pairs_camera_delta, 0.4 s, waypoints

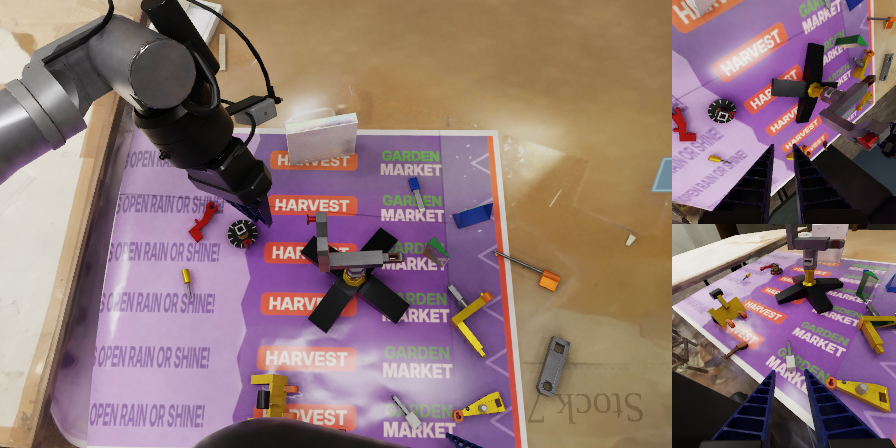R 141 299 735, -57 -49 66, 79 -53 29, 35. L -103 -9 757, 37 52 77, 79 26 -56, 23. Camera 862, 0 -34 -94

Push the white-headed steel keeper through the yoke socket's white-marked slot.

R: position x=-9 y=+3 z=+45 rotation rx=+2.1 ry=+2.1 rz=-3.6 grip=-1 | L: position x=-8 y=+4 z=+22 rotation rx=-0.8 ry=+3.6 rz=+1.9 grip=+1
